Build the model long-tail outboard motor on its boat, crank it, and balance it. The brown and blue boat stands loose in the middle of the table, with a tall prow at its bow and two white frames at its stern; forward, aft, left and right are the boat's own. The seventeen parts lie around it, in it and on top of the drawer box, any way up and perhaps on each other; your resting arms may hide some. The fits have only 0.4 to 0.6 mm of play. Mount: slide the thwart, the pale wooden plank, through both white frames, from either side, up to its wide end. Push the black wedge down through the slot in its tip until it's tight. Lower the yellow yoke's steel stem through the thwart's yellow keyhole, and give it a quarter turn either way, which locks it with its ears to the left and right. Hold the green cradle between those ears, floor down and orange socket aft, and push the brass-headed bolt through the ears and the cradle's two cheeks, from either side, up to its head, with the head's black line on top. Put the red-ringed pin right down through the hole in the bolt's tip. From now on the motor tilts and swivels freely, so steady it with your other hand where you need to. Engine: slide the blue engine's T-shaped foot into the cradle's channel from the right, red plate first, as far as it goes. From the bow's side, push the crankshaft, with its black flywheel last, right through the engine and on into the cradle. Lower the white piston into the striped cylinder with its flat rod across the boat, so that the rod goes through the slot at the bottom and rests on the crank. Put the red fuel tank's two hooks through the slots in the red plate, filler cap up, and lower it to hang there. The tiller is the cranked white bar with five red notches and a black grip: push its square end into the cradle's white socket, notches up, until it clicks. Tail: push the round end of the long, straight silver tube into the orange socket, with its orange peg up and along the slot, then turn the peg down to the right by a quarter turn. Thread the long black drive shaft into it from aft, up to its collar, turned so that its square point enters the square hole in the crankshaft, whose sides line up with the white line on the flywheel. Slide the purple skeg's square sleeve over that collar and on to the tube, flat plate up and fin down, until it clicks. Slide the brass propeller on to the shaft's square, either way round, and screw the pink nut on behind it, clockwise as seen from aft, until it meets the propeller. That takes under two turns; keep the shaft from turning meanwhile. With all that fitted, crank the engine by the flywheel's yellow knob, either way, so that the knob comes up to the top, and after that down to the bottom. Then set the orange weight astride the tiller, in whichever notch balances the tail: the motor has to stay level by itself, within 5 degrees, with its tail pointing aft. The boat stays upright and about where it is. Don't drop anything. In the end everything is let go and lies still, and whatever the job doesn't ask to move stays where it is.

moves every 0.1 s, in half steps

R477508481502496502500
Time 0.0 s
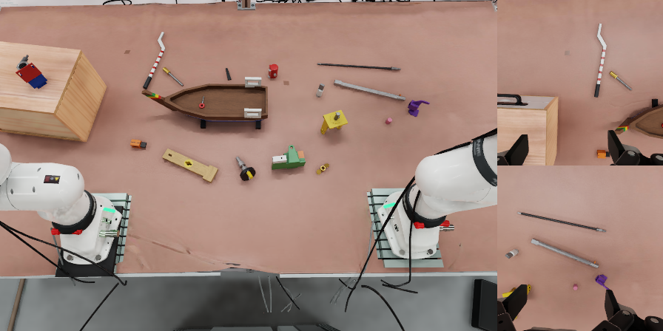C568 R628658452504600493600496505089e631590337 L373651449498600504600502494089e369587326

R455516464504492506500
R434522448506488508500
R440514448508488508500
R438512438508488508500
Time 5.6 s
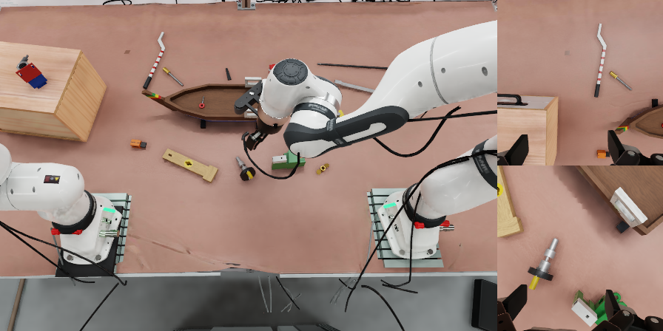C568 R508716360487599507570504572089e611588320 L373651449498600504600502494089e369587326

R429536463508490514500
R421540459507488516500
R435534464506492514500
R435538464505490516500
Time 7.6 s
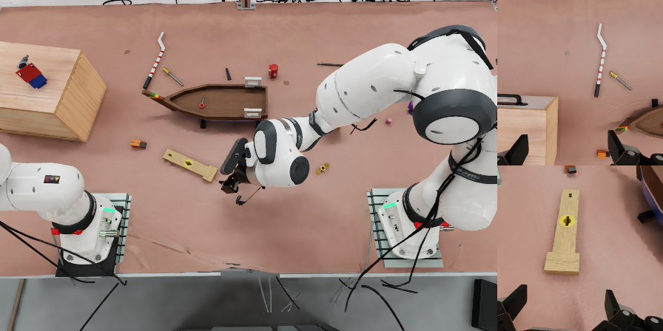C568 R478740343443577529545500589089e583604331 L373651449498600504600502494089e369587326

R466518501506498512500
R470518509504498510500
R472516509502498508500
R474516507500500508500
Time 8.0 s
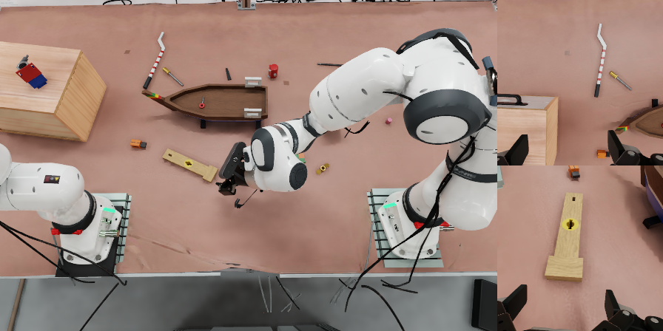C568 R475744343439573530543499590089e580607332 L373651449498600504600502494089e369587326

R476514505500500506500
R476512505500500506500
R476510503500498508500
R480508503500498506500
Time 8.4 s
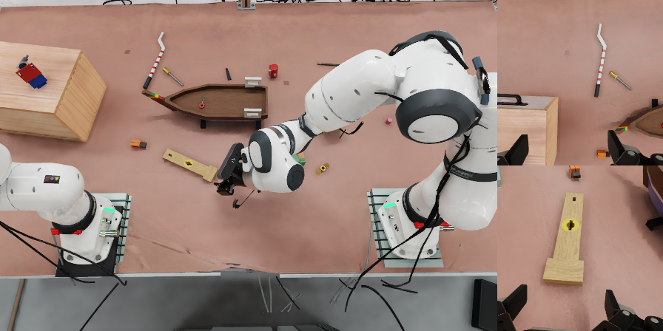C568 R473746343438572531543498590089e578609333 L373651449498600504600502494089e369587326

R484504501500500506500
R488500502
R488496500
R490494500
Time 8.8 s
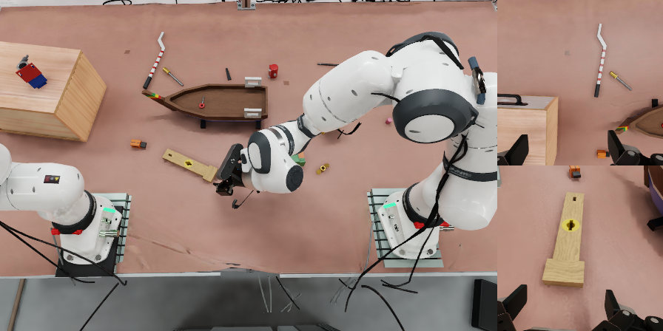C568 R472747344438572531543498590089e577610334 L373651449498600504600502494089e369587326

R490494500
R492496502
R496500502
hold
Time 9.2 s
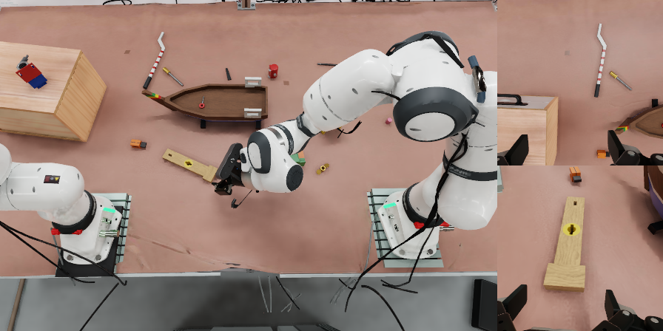C568 R471746344436571531543499590089e578610335 L373651449498600504600502494089e369587326

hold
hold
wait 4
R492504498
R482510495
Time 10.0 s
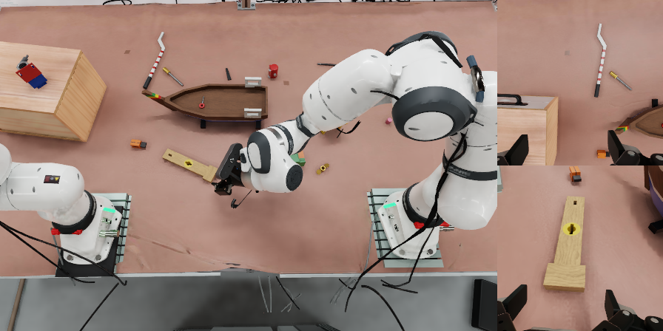C568 R471747344436571531543500590089e577611335 L373651449498600504600502494089e369587326

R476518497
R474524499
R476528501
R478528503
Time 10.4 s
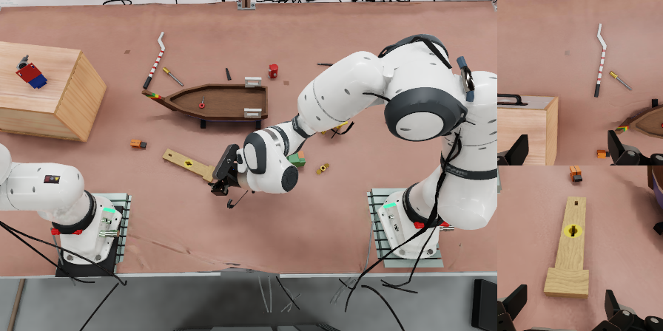C568 R467749344436570531544501590089e575613336 L373651449498600504600502494089e369587326

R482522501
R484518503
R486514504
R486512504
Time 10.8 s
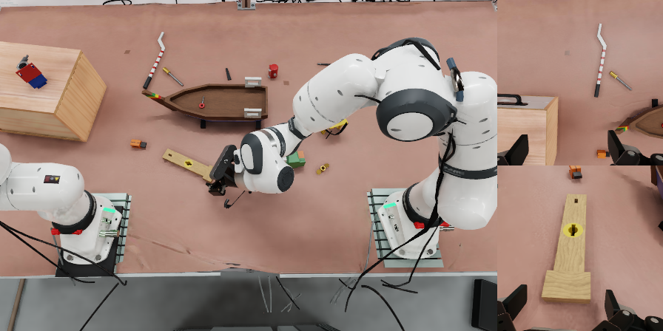C568 R465752345436570531544501590089e573616337 L373651449498600504600502494089e369587326

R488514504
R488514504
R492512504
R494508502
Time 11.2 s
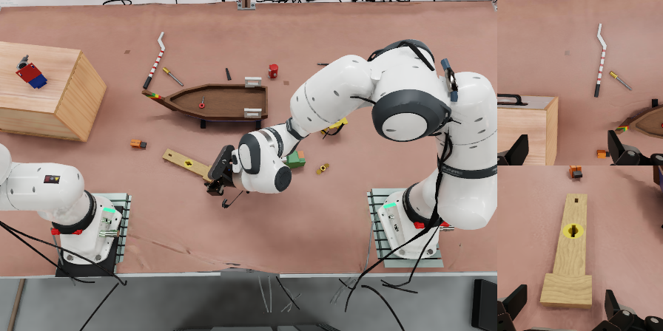C568 R464753345436570530544502590089e572618338 L373651449498600504600502494089e369587326

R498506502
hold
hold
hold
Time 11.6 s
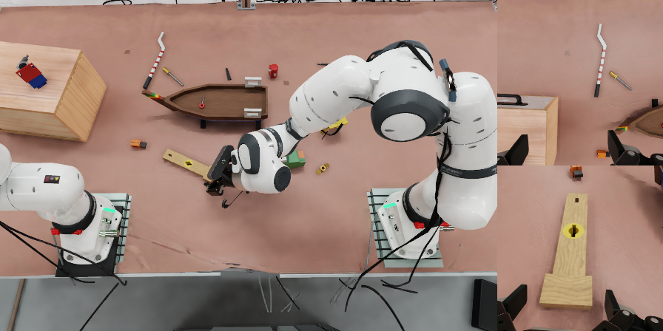C568 R464753345436570530544501590089e572618338 L373651449498600504600502494089e369587326

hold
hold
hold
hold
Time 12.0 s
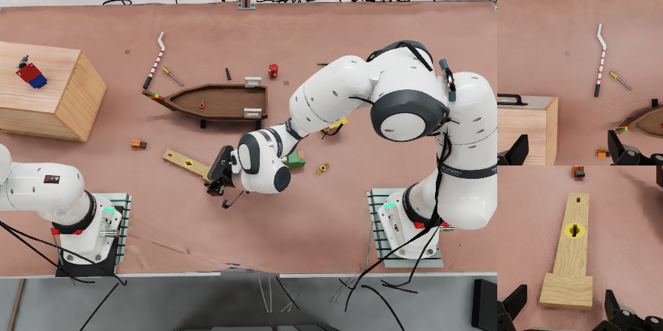C568 R463753345436570530542500591089e572618338 L373651449498600504600502494089e369587326

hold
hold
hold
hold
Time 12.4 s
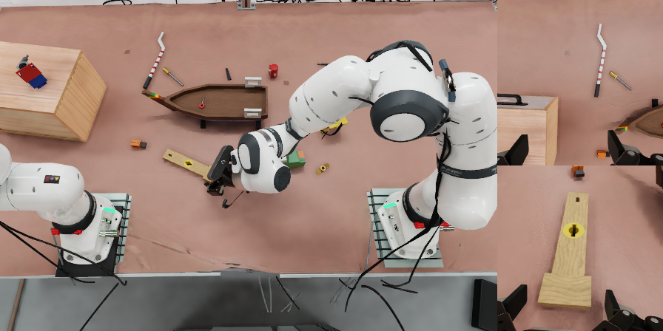C568 R464754346436570531542499591089e571618338 L373651449498600504600502494089e369587326

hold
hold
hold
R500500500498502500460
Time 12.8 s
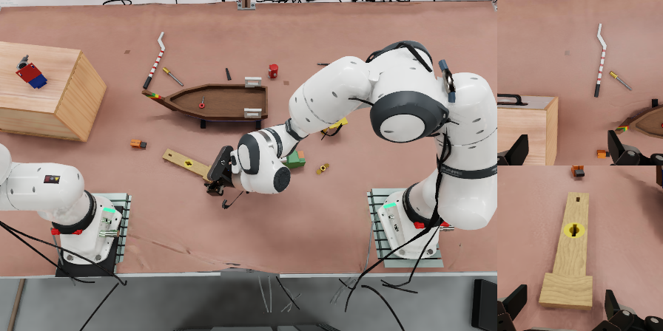C568 R463754345436570531543499590088e571618338 L373651449498600504600502494089e369587326

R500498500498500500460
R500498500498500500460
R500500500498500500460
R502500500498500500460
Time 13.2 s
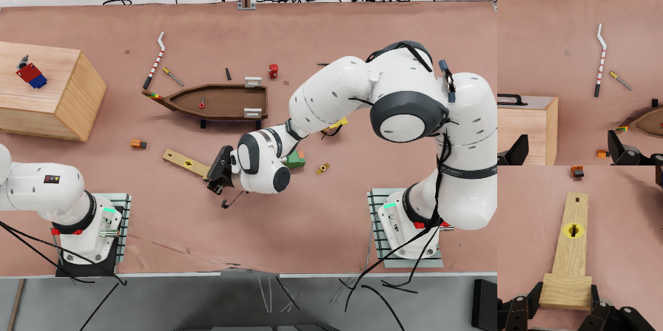C568 R463754345436570531543500590057e571618338 L373651449498600504600502494089e369587326

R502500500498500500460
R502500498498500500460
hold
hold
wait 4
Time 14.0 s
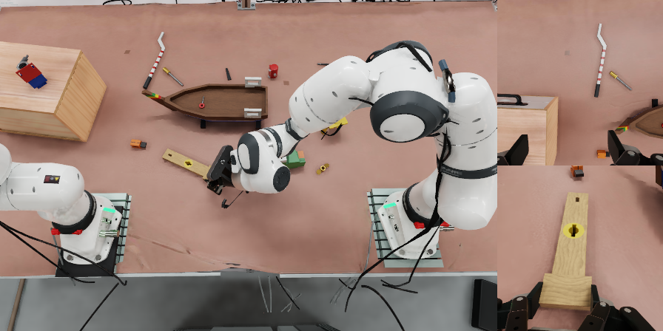C568 R463754345436571531543500590057e571618338 L373651449498600504600502494089e369587326

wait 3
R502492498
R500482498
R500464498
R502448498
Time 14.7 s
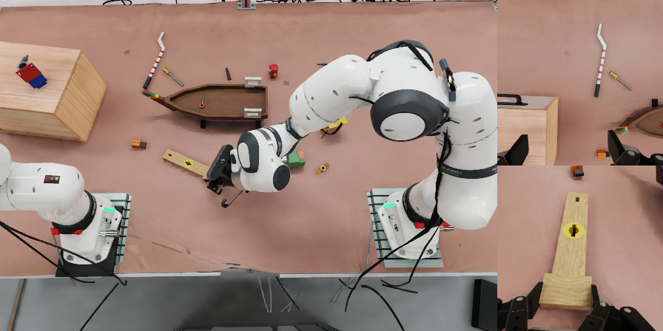C568 R463753345436571529543502590057e572618338 L373651449498600504600502494089e369587326

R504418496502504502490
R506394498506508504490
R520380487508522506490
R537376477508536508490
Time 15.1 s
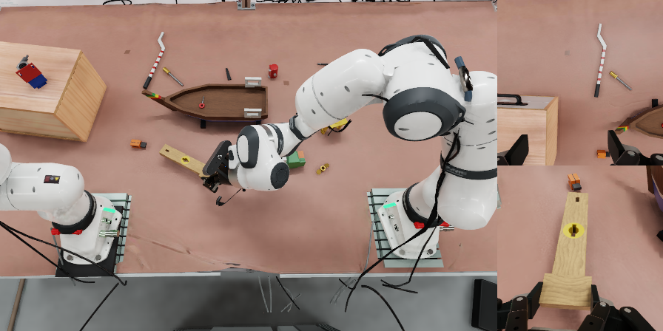C568 R462742343438572531550506586057e576612335 L373651449498600504600502494089e369587326

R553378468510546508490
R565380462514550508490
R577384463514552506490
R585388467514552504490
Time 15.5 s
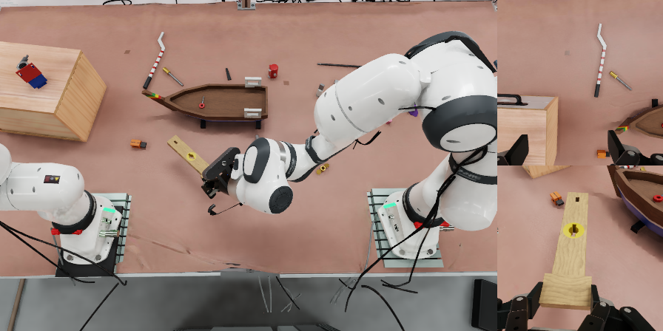C568 R468729335445570546570508571057e584602326 L373651449498600504600502494089e369587326

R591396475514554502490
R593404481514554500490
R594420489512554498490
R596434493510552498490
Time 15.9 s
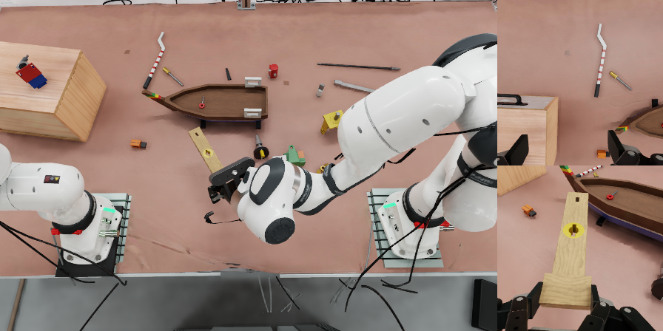C568 R479718330461570560587508548057e591596317 L373651449498600504600502494089e369587326

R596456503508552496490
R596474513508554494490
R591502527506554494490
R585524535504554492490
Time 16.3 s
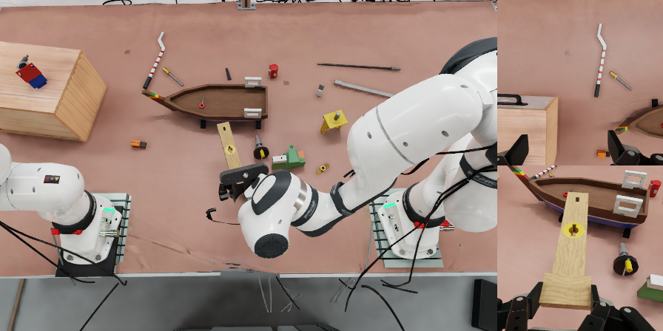C568 R491717331480570568597504523057e593595314 L373651449498600504600502494089e369587326

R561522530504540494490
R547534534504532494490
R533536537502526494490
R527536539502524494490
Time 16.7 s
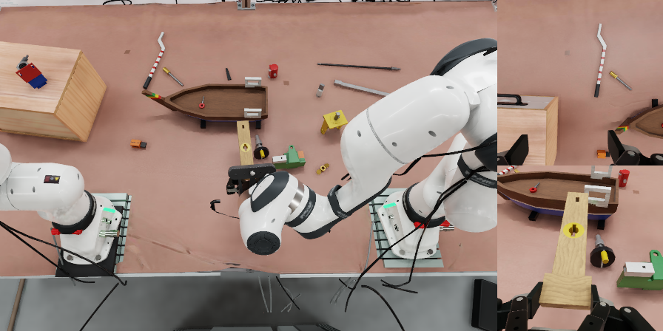C568 R498722334491571570599502510057e591596315 L373651449498600504600502494089e369587326

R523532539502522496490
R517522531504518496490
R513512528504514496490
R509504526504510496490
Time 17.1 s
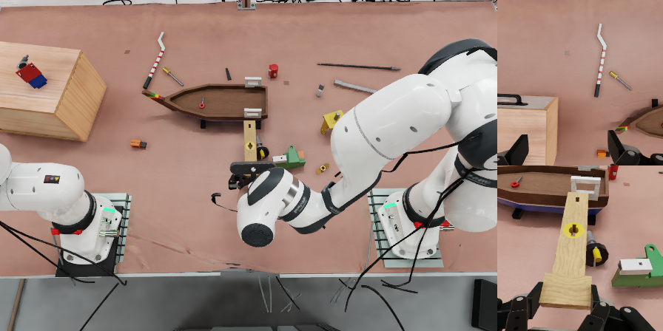C568 R501728339498572569600501502057e587598318 L373651449498600504600502494089e369587326

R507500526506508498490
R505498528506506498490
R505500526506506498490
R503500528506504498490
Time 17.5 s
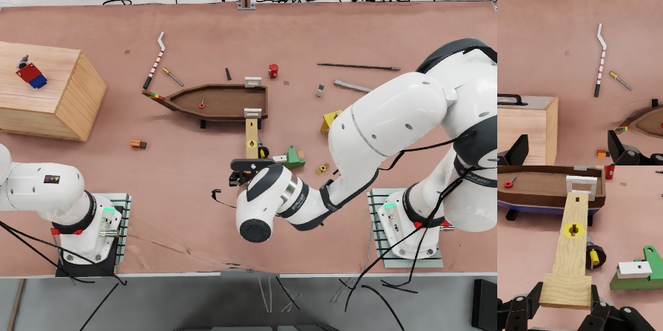C568 R501729341500572569600500500057e587599319 L373651449498600504600502494089e369587326

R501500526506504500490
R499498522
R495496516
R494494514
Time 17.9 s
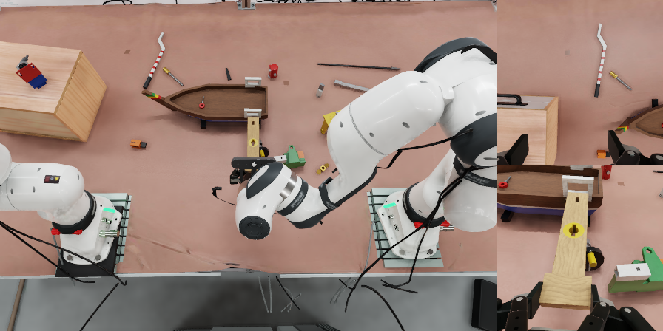C568 R502730343501572569600500499057e586599319 L373651449498600504600502494089e369587326

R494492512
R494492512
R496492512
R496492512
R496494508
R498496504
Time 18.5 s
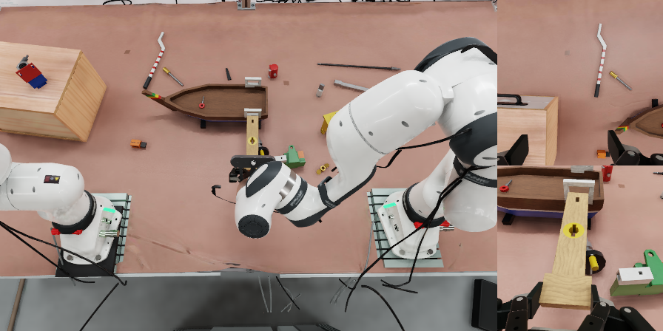C568 R501730344501572570600501498057e586599319 L373651449498600504600502494089e369587326

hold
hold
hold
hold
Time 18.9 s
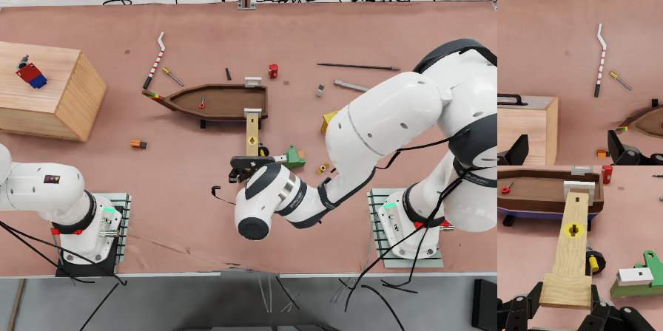C568 R501730344501571571600500499057e586599319 L373651449498600504600502494089e369587326

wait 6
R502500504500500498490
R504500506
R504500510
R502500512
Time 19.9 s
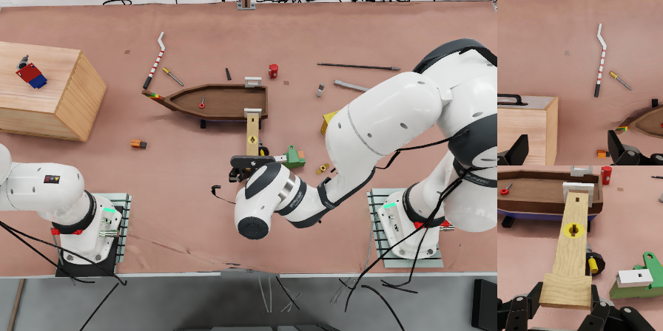C568 R501730345501570571600500498057e586599319 L373651449498600504600502494089e369587326

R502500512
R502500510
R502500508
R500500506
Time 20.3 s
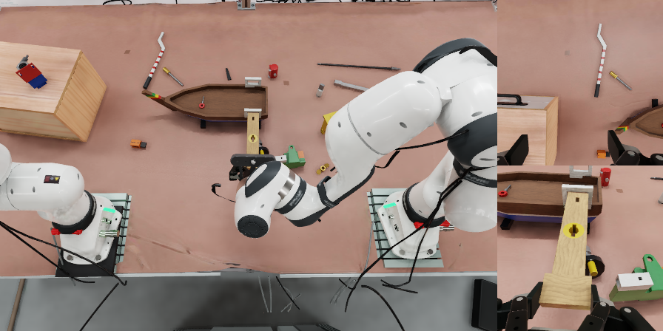C568 R502730346501570571600500498057e586599319 L373651449498600504600502494089e369587326

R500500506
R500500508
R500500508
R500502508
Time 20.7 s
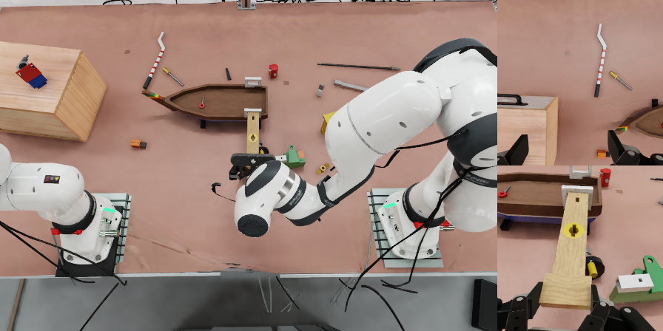C568 R502729347501570572600500498057e586599319 L373651449498600504600502494089e369587326

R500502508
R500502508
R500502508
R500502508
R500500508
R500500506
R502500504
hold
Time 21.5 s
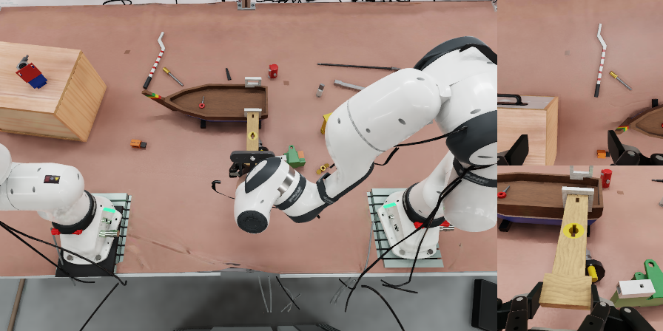C568 R502730349502570571600499498057e586599320 L373651449498600504600502494089e369587326

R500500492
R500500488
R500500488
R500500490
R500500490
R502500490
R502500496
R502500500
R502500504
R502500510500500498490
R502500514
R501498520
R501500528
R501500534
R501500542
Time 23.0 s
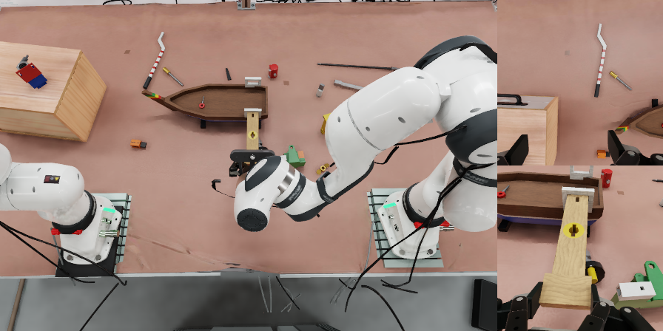C568 R502730350502570571600499499057e586599321 L373651449498600504600502494089e369587326

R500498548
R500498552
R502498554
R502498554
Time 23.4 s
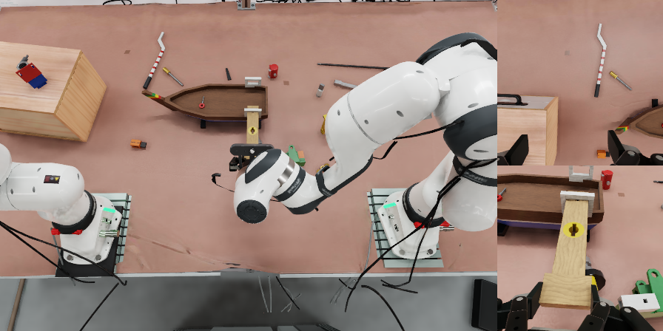C568 R502730354502571571600499498057e586599322 L373651449498600504600502494089e369587326

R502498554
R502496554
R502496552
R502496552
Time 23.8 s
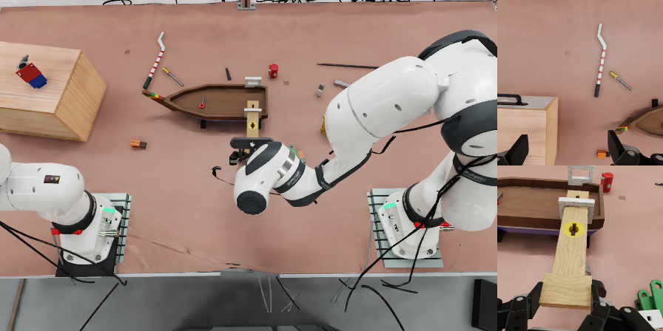C568 R502730359502571571600499498057e587600324 L373651449498600504600502494089e369587326

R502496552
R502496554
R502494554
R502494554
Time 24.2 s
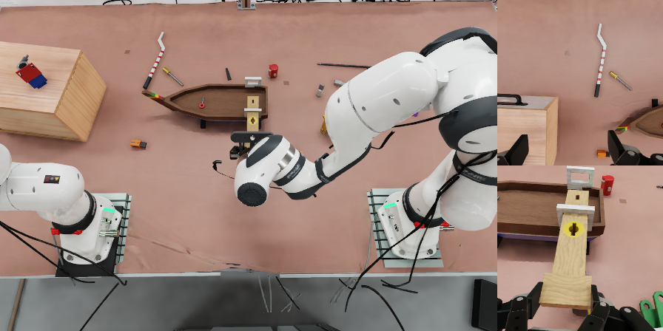C568 R502730364502571570600499498057e587600325 L373651449498600504600502494089e369587326

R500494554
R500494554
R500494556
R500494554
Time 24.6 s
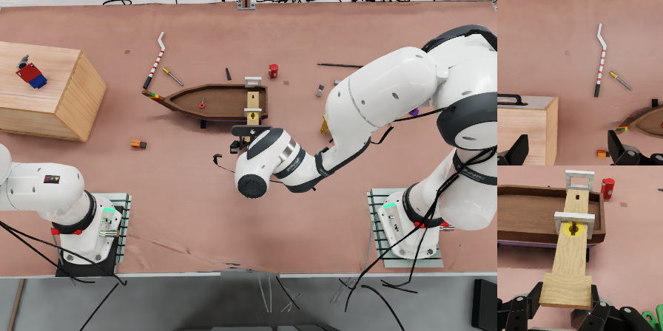C568 R502730369502571570600499499057e587600327 L373651449498600504600502494089e369587326

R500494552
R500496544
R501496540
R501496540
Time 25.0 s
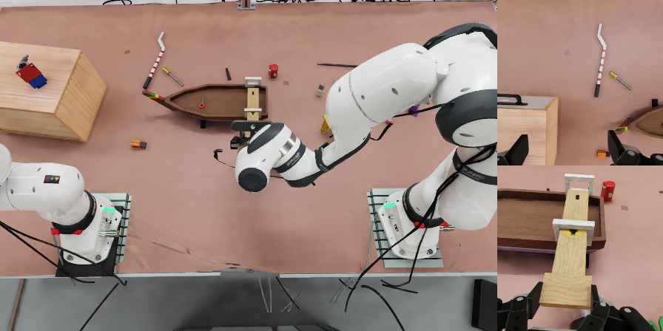C568 R502730372502571570600499499057e588600328 L373651449498600504600502494089e369587326

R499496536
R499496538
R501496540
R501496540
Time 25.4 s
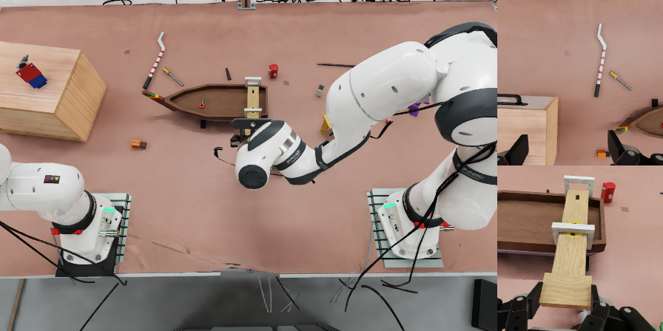C568 R502730374502571570600499499057e588600328 L373651449498600504600502494089e369587326

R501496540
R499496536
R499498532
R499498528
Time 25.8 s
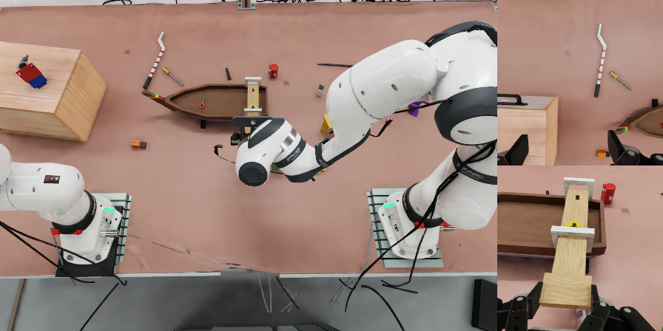C568 R502730375502571570600499499057e588600329 L373651449498600504600502494089e369587326

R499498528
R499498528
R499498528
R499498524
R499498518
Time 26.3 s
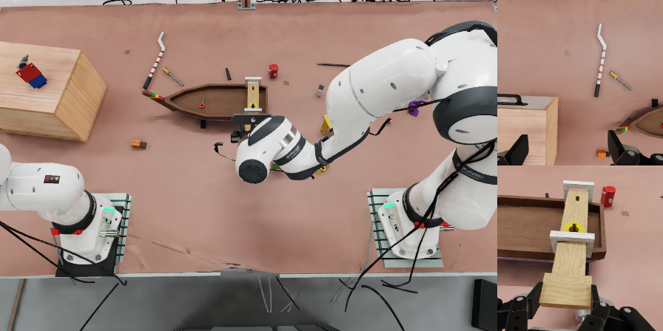C568 R502730378502571571600499499057e588600329 L373651449498600504600502494089e369587326

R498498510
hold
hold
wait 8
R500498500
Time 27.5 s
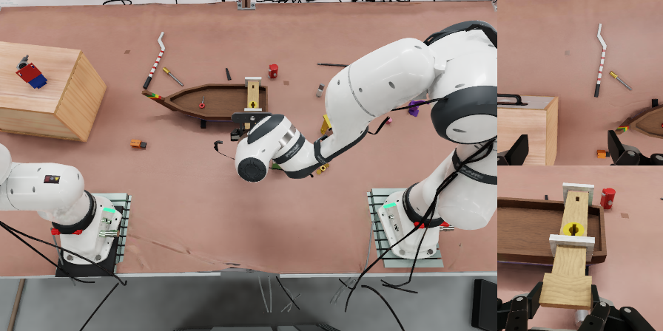C568 R502730379502570571600498498057e588600329 L373651449498600504600502494089e369587326

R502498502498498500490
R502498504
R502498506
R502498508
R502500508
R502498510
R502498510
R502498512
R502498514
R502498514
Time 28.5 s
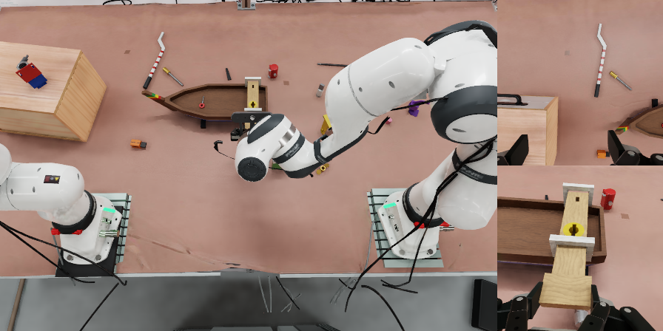C568 R502730380502570571600498499057e588600329 L373651449498600504600502494089e369587326

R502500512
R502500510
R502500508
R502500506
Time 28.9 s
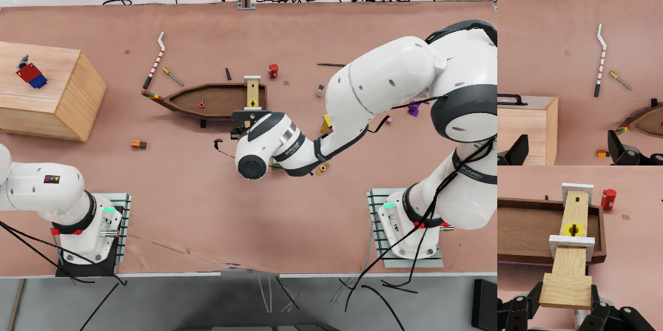C568 R502730381502571571600498499057e588600330 L373651449498600504600502494089e369587326

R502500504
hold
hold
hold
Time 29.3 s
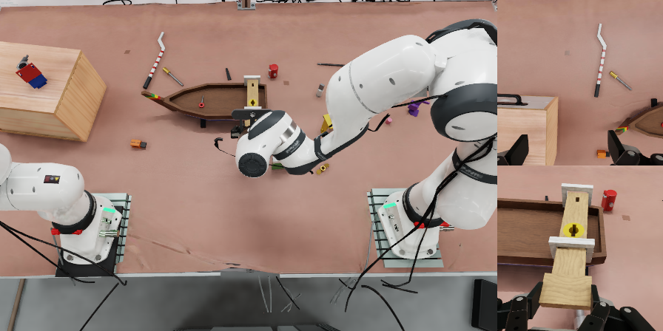C568 R502730382502571571600498499057e588600330 L373651449498600504600502494089e369587326

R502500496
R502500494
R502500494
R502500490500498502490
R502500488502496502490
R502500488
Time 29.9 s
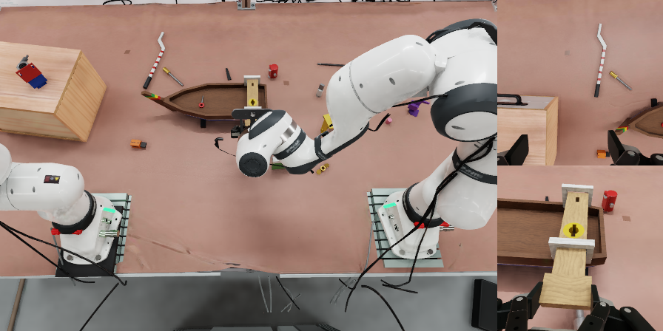C568 R502730382501570571600498500057e588600330 L373651449498600504600502494089e369587326

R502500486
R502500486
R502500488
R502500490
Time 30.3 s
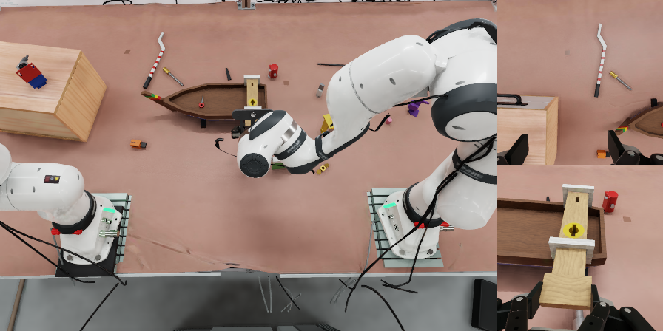C568 R502730382501570571600498501057e588600330 L373651449498600504600502494089e369587326

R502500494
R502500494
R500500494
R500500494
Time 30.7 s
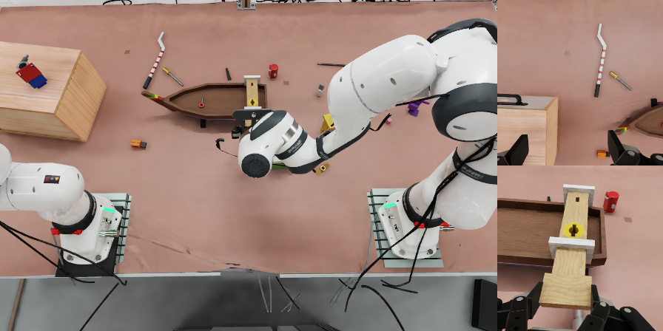C568 R502730382500570571600498502057e588600330 L373651449498600504600502494089e369587327

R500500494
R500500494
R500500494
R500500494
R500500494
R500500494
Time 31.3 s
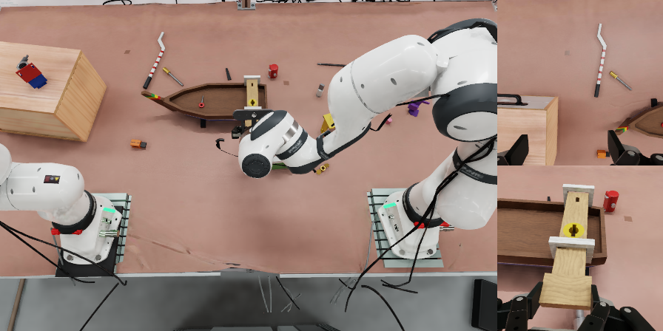C568 R502730382500570571600499501057e589600330 L373651449498600504600502494089e369587327

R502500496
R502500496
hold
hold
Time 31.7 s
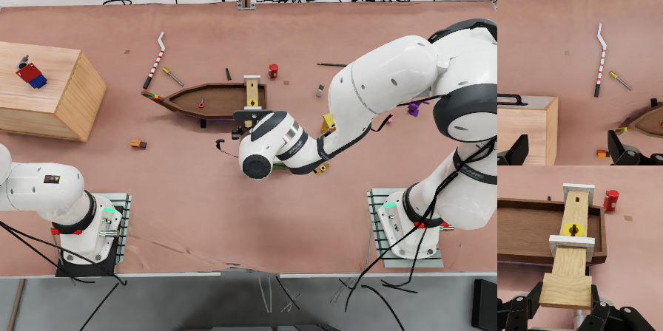C568 R502730381499570571600499501057e589600330 L373651449498600504600502494089e369587327

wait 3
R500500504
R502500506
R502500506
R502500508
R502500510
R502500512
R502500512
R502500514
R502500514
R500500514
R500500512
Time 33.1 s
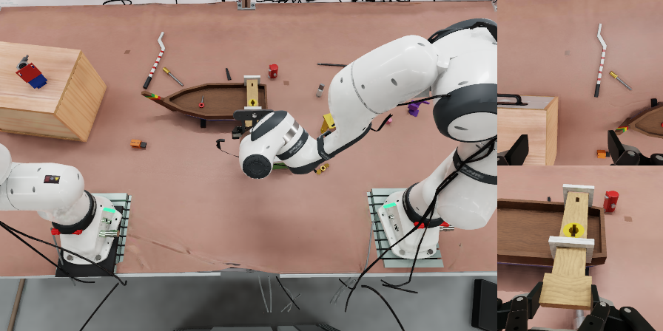C568 R503730382499570571600499502057e589600330 L373651449498600504600502494089e369587327

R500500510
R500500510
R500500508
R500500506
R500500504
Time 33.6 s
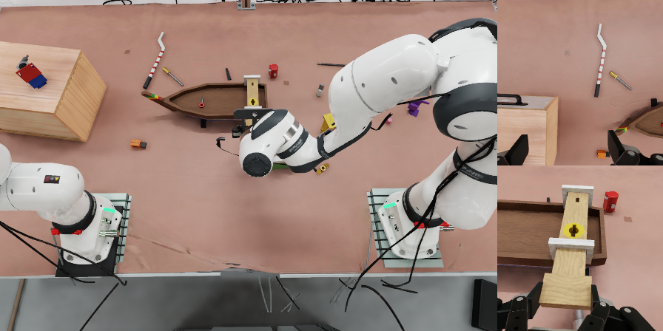C568 R503730383499570571600499501057e589600330 L373651449498600504600502494089e369587327

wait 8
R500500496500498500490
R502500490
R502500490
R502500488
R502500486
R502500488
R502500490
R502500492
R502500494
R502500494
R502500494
